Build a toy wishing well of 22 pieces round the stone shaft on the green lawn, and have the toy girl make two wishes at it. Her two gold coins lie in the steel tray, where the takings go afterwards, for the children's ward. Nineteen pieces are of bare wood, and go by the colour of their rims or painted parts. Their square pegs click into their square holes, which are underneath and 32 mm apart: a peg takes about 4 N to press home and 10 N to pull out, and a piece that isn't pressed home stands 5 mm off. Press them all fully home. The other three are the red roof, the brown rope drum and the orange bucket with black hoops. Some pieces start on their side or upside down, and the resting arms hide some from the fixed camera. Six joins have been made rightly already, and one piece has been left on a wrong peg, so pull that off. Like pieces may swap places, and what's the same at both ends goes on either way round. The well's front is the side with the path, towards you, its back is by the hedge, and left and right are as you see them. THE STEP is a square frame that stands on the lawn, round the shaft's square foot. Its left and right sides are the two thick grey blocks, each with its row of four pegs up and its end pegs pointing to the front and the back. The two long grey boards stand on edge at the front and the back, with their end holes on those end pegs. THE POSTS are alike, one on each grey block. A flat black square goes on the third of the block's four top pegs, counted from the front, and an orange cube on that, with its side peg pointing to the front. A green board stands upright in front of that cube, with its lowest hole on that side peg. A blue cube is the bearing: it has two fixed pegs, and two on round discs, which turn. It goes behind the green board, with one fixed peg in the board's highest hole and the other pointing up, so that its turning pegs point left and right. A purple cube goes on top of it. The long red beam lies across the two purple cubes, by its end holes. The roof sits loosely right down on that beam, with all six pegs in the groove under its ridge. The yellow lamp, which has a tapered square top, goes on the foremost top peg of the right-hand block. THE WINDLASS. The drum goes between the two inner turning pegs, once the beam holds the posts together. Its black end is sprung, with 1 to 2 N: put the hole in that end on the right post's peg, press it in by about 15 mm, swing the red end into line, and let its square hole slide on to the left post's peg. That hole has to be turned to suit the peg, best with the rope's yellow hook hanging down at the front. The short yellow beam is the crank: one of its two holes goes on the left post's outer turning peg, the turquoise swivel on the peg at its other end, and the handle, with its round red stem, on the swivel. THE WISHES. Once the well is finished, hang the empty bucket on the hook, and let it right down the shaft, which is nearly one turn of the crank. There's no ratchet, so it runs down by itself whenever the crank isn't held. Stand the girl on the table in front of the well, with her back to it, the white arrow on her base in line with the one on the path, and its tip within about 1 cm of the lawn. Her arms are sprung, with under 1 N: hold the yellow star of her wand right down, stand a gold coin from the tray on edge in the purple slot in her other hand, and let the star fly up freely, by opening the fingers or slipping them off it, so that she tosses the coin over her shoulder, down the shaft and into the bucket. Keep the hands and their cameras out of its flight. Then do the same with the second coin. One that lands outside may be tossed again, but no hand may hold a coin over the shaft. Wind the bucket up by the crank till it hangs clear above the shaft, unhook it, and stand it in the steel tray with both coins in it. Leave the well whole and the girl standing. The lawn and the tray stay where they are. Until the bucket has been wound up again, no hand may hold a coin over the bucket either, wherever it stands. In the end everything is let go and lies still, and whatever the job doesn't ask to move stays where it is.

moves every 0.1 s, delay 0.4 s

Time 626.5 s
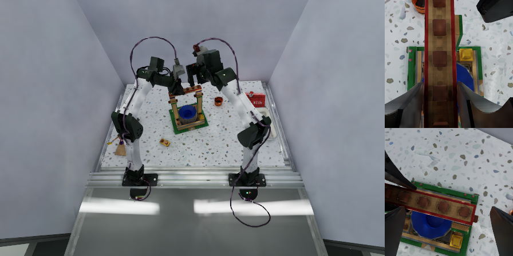C559 R501651417453545576586504551085 L484670412582553521526498404032

R503501498502500499460 L497506485492499502490
R503488499505500500464 L497506485492499502490
R504483499506500501481 L497506485492499502490
R504485498505500500500 L497506485492499502490
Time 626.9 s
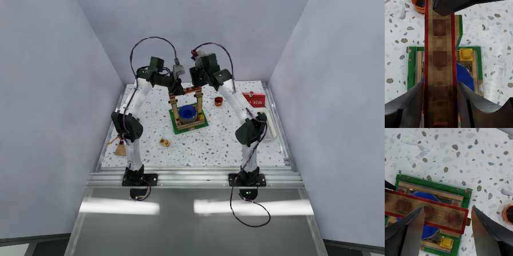C559 R502662420456552574586501550044 L484670412582553521526498404032

R504487498504500500500 L497506485492499502490
R504490498503500500500 L497506485492499502490
R504491498503500500500 L497506485492499502490
R504491498503500499500 L497506485492499502490
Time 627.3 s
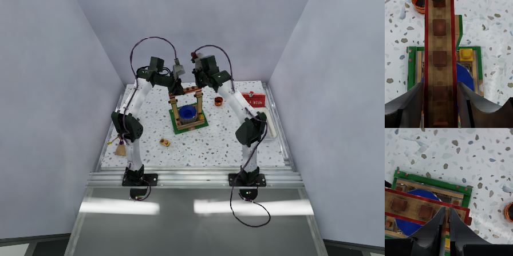C559 R502663420456552573586501550003 L484670412582553521526498404032

R503491498503500499500 L497506485492499502490
R503491498503500499500 L497506485492499502490
R504491498503500499500 L497506485492499502490
R504491499503500500500 L497506485492499502490
R504491498503500500500 L497506485492499502490
R503491498503500500500 L498504490495499502490
R504491498503500500500 L499503494497500501490
R504491498503500499500 L499502496498500501490
R504491498503500499500 L499501498499500500490
R503491498503500500500 L499501498499500500521
R503491498503500500500 L499501498499500500521
R504491498503500500500 L499502498499500501520
R504491498503500500500 L499499498
R504491498503500500500 L499493497
R504491498503500499500 L500490497
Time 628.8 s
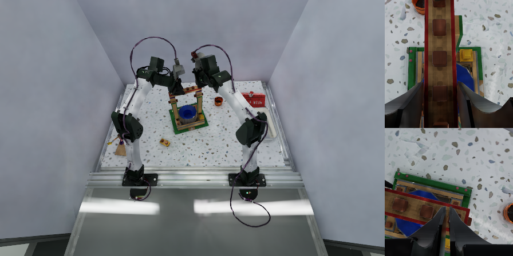C559 R502663420456551574586501550003 L484670412582553521526497404041

R503491498503500499500 L500489498503500498500
R503492498 L500488498503500498500
R503493499 L500488498503500498500
R503493499 L490483495503501499500
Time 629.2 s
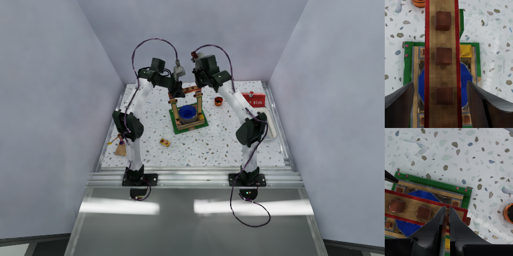C559 R502663420456551574586501550003 L484673412581555520527494404052

R503493499 L480480492502501499500
R503493499 L470474492
R503493499 L465467492502500498500
R503493498 L471449495508496496500
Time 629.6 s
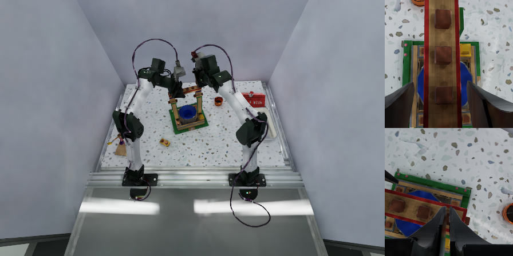C559 R502662420456551574586501550003 L484674412581555519527494404052

R503493498 L483437497513494494500
R502494499 L500422492518492491500
R501497499 L507401490524489489500
L498396487526485489500
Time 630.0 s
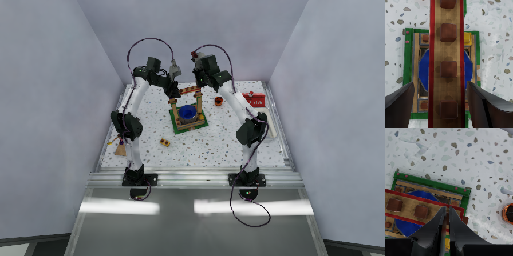C559 R502662420456551574586500551003 L476672412579558520530493405052

L488402484525484490500
L476447490515487494460
L470493500506490498460
L476520506501493500466
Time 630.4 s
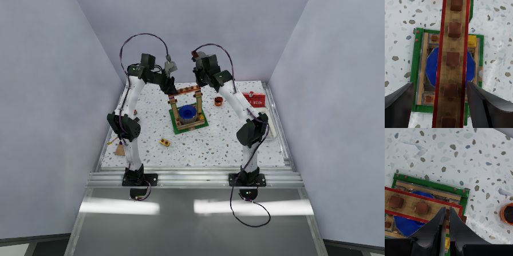C559 R503661420457550575586499550003 L474663412578555529537497407052

L482526508500494500493
L490510501504497499500
L495493495507498497500
L495487491506499498500
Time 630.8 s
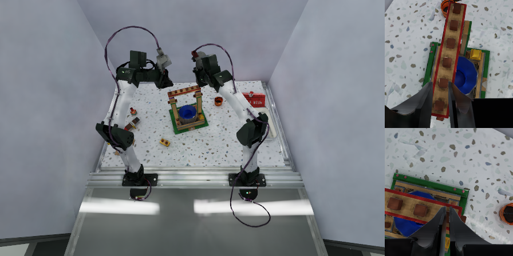C559 R503661420457550575586499550003 L470652408577549542546504411011

L495487493504499498500
L496487495503499498500
L496488495503499498500
L496488495503499498500
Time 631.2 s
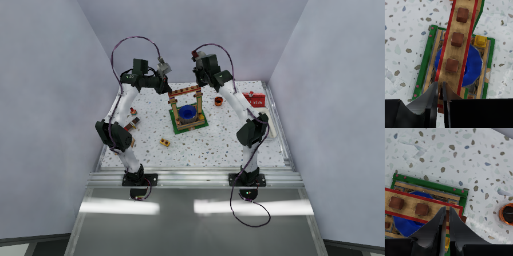C559 R503660420457550575586499550003 L468663409575552542548501412003

L496487494503499498500
L495487494503499498500
L495487494503499499500
L495487494503499499500
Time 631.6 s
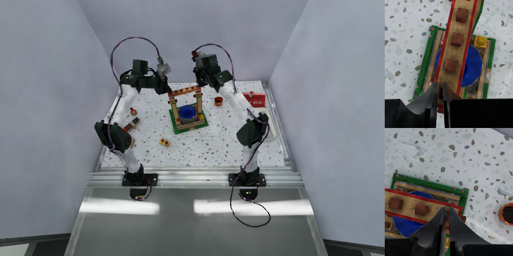C559 R503661420457550575586499550003 L468663409575551542548502412003

L495487494503499498500
L495487493503499498500
L496487494503499498500
L495487493503499498500
L495487494502499499500
L495487493502499499500
L495487493502499499500
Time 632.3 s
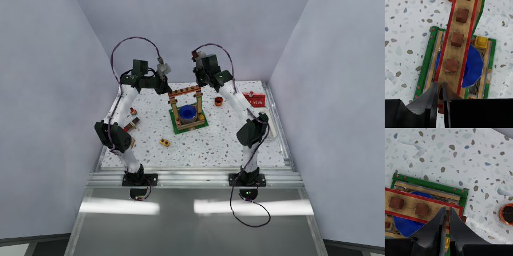C559 R503661420457550575586499550003 L468663409575551542548502412003

L495487493502499498500
L495487493502499498500
L495487493502499498500
L495487493502499499500
L495487493502499499500
L496488494
L496488494
L496488494
L496488494
L496488494
L496488494
L497489496503499499500
L499490498503499498500
L500492500503500498500
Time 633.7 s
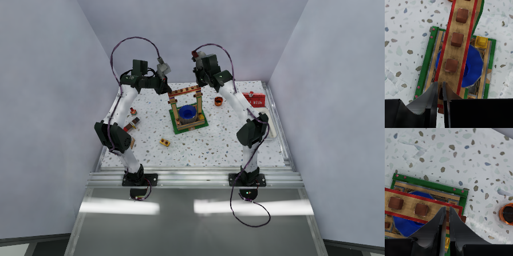C559 R503661420457550575586499550003 L468663409575551542548502412003

L501494502503500499500
L501493503503500499500
L502493503503500499500
L502493503503500499500
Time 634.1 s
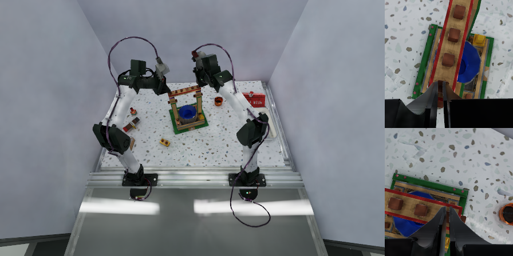C559 R503661420457550575586499550003 L466662407575551543549501413003

R500501501501499501500 L503493507504500498500
R500502501 L505493512504501497500
R499503500 L505495509504501498500
R499500500 L504496506504501498500
R499498500 L504497506504501498500
R500498499 L504498506504501498500
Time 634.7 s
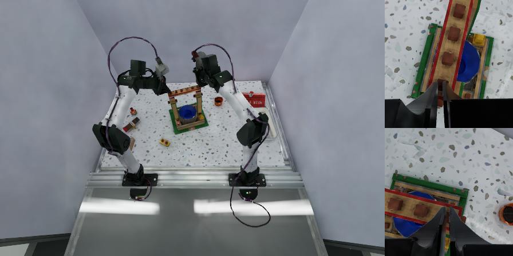C559 R503661420457550575586499550003 L466662407574551543549501413003

R500498499 L504497507504501498500
R500499499 L504495507505501498500
R501511496497499499500 L502504505502500499500
R502524494492499496500 L500513504498499500500
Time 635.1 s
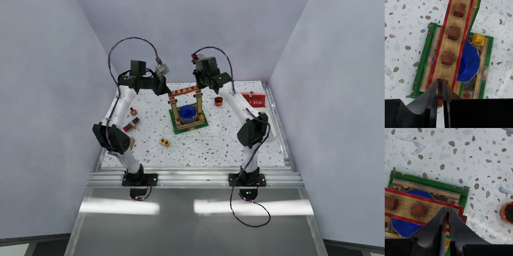C559 R503665420457551575586499550003 L466663407574552542549500413003

R504539489487499494500 L498522502494498502500
R507552485483499491500 L496532500490498503500
R509565480478499489500 L494540498487497505500
R512575475474499486500 L492548495484496507500
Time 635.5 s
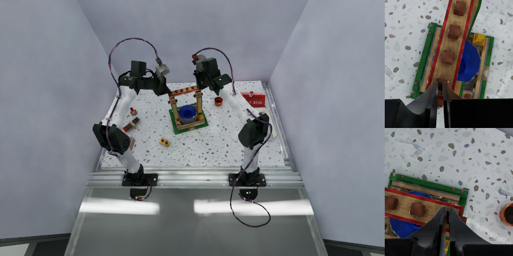C559 R503665420457549576587499550003 L466663407574551543549501413003

R512571476475499487500 L492545495484496506500
R511570476475499487500 L493544495484497506500
R507551483482499491500 L497530499490498504500
R504531490488499494500 L500516502495499502500
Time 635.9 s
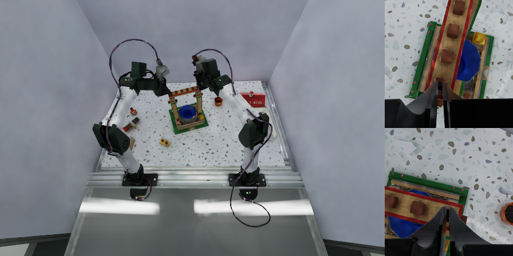C559 R504666420457550575587499550003 L466664407574551543550500413003

R500512496494499497500 L502502505500501500500
R497494502499499500500 L504489509504501499500
R497495502 L504490509504501499500
R496495503 L504490510504501499500
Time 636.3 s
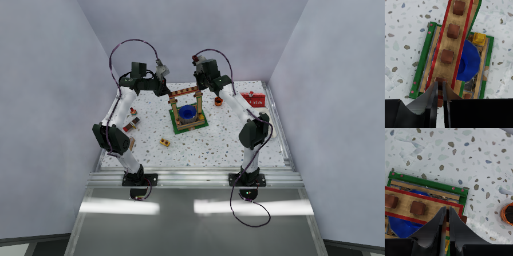C559 R504666420457549576587499550003 L466664407575551543550500413003

R497501502499499500500 L504493508504501499500
R499506501 L504494506504501500500
R500508501 L504495506504501500500
R499508501497499499500 L504495506504501500500
R499508501497499499500 L504495506503501499500
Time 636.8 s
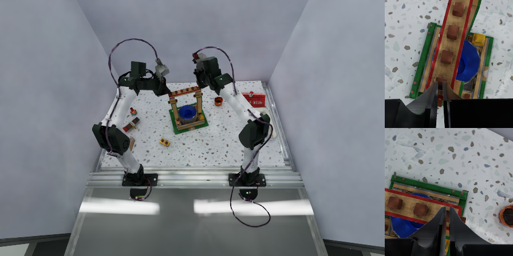C559 R504662420457547577587499550003 L466663407575551543550500413003

R499508501497499499500 L504495506503501499500
R498508500497499499500 L504495506504501499500
R498508500497499499500 L504495506504501500500
R498508501 L504495506504501500500
R498507501 L504495506504501500500
R498507501 L504495506503501499500
R498507501 L504495506503501499500
R498507501 L504495506503501499500
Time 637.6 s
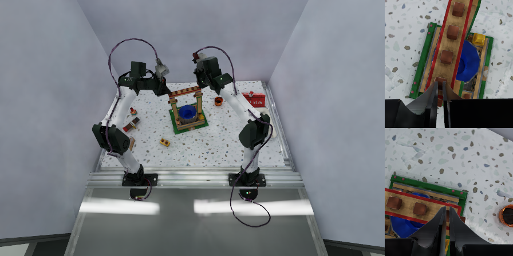C559 R504662420457548576587499550003 L466663407575551543550500413003

R498507501 L504495506503501500500
R498507501 L504495506503501500500
R498506501 L503495507503501499500
R498505501 L502496507503500500500
R498502501 L502496507503501500500
R498499501 L503496506503501500500
R498498501 L502496507503501500500
R498498501 L502496506503501500500
R498498501 L502496507503501500500
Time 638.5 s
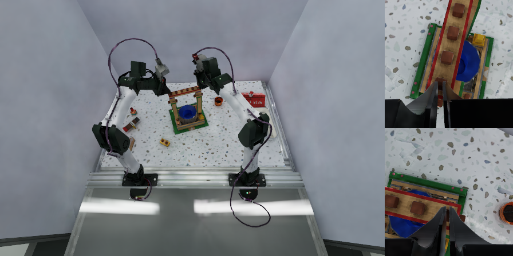C559 R504664420457550575587499550003 L466663407575551543550500413003

R498498501 L502497506
R498498501 L503497506
L503497506
L503497506
L502497507
L502497507
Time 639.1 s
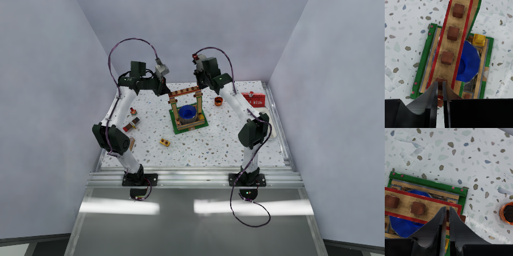C559 R504664420457550575587499550003 L466663407575551543550500413003

L502497506
L502497505
L502497505
L501497505
R501498499498500498500 L498497501498499501500
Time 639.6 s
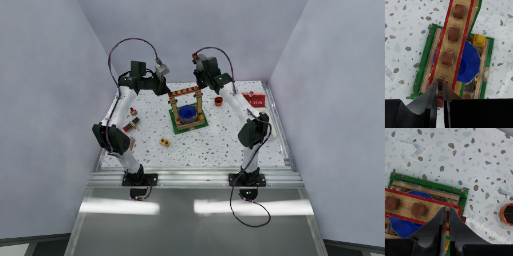C559 R504664420457550575586499550003 L466663407575551543550500413003

R502497498495500497500 L496497496494498502500
R523488493495503497500 L485492502492493505540
R545483487495506497500 L474490509491488507540
R571491481494510496500 L453503523490479512540
R587491475494514496500 L433520532489471515516
R591492463495515497500 L420539532486467517511
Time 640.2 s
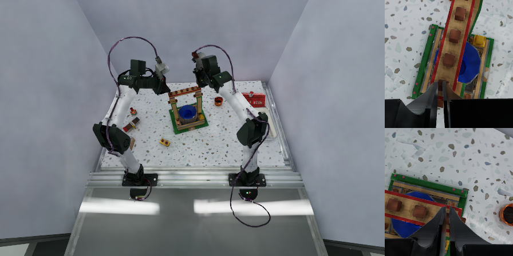C559 R503662421457550575586499550003 L466661407574551543550500413009

R588498456495515497500 L417548530485466517500
R581511449493514497500 L417549524485468516500
R576521447492514497500 L418546519486469515500
R571529442491514498500 L418545512485471514500
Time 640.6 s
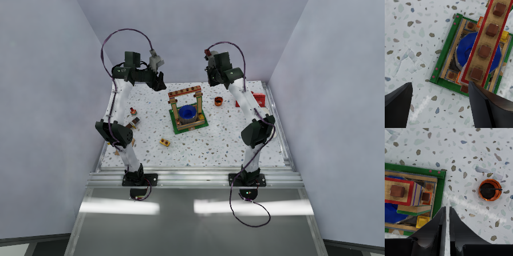C559 R524662419468557575592499539003 L454659416560559553564503423056

R566532439490515498500 L419545506484472514500
R559536434490515499500 L422549499482474512500
R554538432491515499500 L426552493480476510500
R544542432491514500500 L431557489479479506500
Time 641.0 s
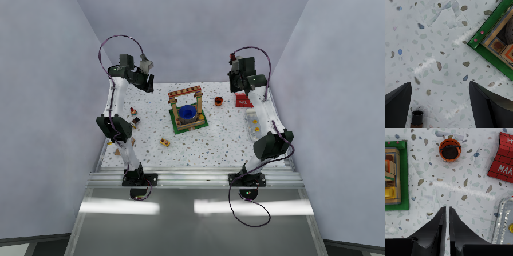C559 R551663405484563576598499522003 L430674424533575557584505445057

R537543435491513500500 L436559488479481503500
R526539445492511501500 L445559491482484501500
R520538453492509501500 L452557494485487500500
R513532464494507501500 L467551497490490500500
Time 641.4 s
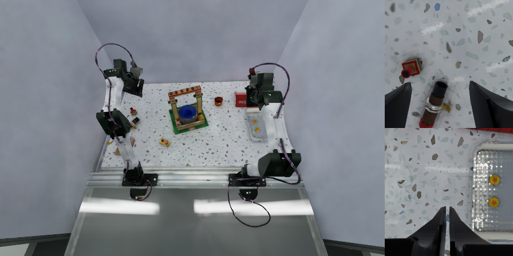C559 R572673386498570572600499503003 L408689426510587549594508466057

R508527471495505501500 L478545501495493500500
R503519481496502501500 L490536498496496500500
R500513488 L498534493495497499500
R499511492 L499525493496498499500
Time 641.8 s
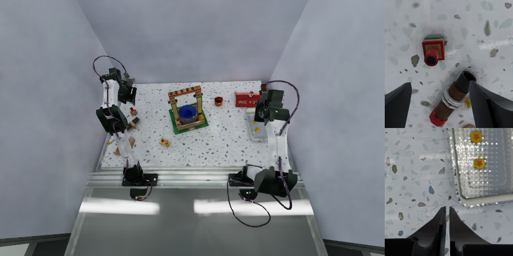C559 R581683370508574567599499489003 L390708425503594533598504479057

R498511493 L499518494497498499500
R498511493 L498510496498498500500
R498511493 L498507497
R498511493 L499507495498498500500
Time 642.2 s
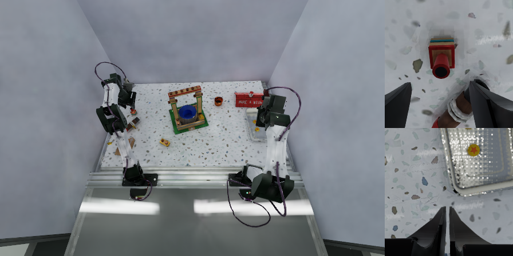C559 R583686366510575566599499486003 L387717424503596529598503482057

R498511493 L499507495498498500500
R498509493 L499507495497498500500
R499504495 L499507495497498500500
R499501497 L499506494497498500500
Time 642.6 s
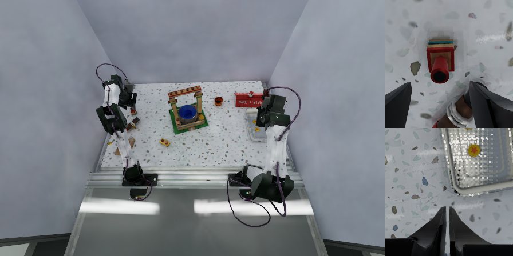C559 R583686366510575565599499486003 L387719424503596529598502482057

L499506494497498500500
L499506494497498500500
L499506495497498500500
L499506495497498500500
